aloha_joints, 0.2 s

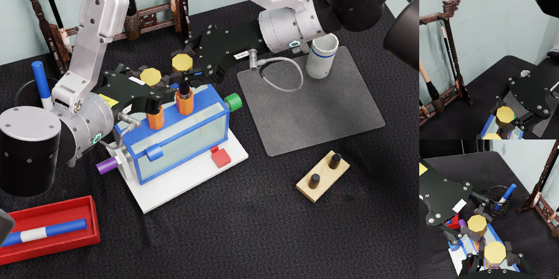R joints 68 36 -67 -69 47 22 49, 566 -36 227, 24 83 -51, 96 -28 0, 29. L joints -50 39 51 -100 -62 46 3, 552 13 232, 60 -61 -53, -72 -69 -2, 29. Camera 119 59 840, 46 -14 -88, -29 -96 0
[-0.873, 0.679, 0.887, -1.740, -1.083, 0.795, 0.055, 0.43, 1.192, 0.631, -1.178, -1.212, 0.828, 0.383, 0.856, 0.43]

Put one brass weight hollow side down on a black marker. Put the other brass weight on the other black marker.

[-0.864, 0.683, 0.894, -1.734, -1.078, 0.788, 0.051, 0.00, 1.183, 0.624, -1.183, -1.203, 0.825, 0.375, 0.854, 0.00]
